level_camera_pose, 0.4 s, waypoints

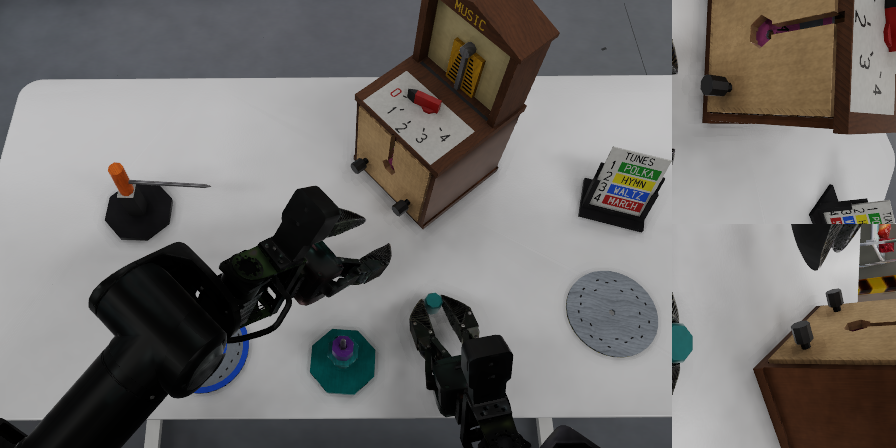R 132 825 275, -17 44 88, 98 1 19, 23. L 46 759 352, 64 55 54, 64 0 -76, 46. Camera 858, -1 90 44, 100 1 0
R533706319483544588598501519023 L511690338564555554564500424046

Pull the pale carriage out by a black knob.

R534711318483545588598501519000 L513692343563557553564500423046
